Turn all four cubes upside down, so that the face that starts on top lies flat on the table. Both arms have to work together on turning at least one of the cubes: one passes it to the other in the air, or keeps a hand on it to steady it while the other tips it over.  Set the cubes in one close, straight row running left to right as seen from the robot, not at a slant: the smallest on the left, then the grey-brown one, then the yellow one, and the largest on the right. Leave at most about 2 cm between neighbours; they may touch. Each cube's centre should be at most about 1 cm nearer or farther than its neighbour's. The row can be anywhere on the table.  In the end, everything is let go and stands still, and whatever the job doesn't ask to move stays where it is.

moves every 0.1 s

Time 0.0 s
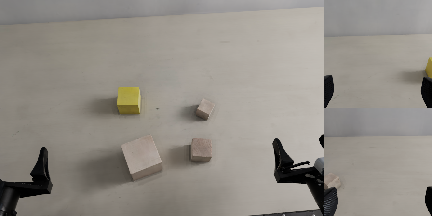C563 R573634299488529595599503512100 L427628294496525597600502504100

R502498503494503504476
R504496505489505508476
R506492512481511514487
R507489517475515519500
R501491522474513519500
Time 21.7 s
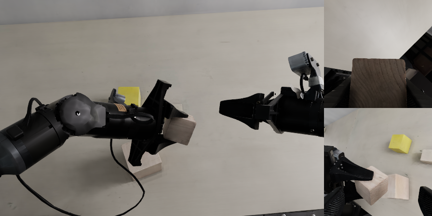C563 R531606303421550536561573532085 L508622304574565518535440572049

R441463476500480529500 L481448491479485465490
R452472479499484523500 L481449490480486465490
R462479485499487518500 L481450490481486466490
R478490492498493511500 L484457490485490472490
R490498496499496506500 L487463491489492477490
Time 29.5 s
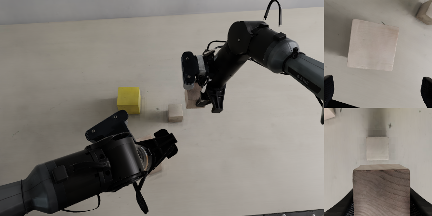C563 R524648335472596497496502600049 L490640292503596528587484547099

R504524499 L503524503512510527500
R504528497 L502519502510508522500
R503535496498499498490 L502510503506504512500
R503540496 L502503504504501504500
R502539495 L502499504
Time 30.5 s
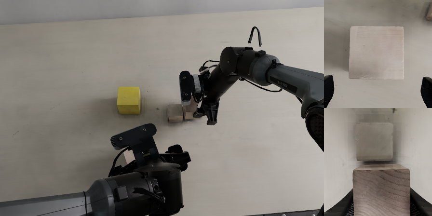C563 R524667336472596498495501600049 L491646292484591538593501537099

R503511493497500498490
R503509493497500498490
R503507493
R503506494
R503506494
R503506494
R503505494
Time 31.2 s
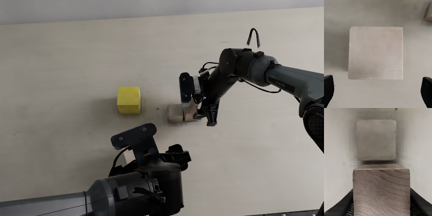C563 R525668335473596497495502600049 L491646292484591538593501537099

R502504495
R501503497
R501501498
hold
hold
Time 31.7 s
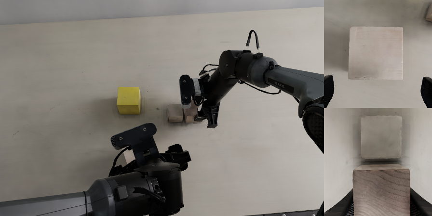C563 R525669334474597496495503600049 L491646292484591538593501537099

hold
hold
R500500500500500500537 L499505502
R500500500500500500537 L499510505
R500500500500500500531 L498517507
R500500499500500500511 L496523509
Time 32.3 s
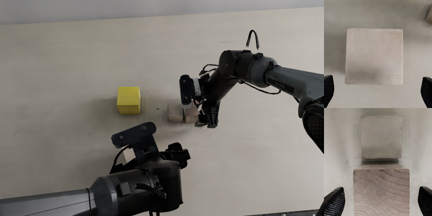C563 R525669334474597496495503600085 L491649294484591538593501537099

R501489498499501501500 L495527510
R501478497499502501500 L495529511
R501461494498507504500 L495530511
R499449491496511507500 L494530511
R496443487494517511500 L495526510
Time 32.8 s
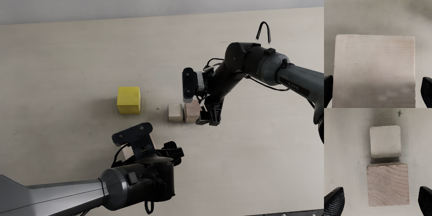C563 R525658331470595495503506600085 L489661299484591538593501538099

R494443483492522515500 L495522508
R492448480491526517500 L496515504
R491454477489526518500 L497509501
R492465479490522515500 L498505500499500500460
R494472483491517513500 L498503499499500501460
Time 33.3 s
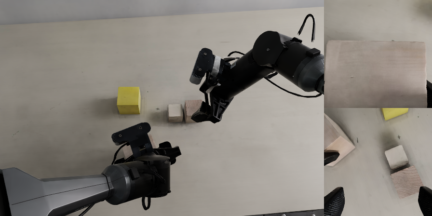C563 R523641324453588498530519594085 L488665301484591538593500538085

R497483490495510508500 L498503499499500501460
R499490495497505505500 L498502498499500501460
R499495498498502503500 L498502498499500500460
R500497499 L498502498499500500460
R500497500 L499502498
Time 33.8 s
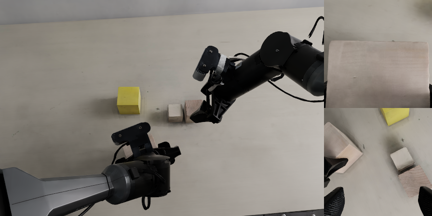C563 R522637322448585498536525590085 L488665301484591538593500538081

R500497500 L499502499
R499498500 L499502499
R499498500 L499502499
L499502499
L498502499
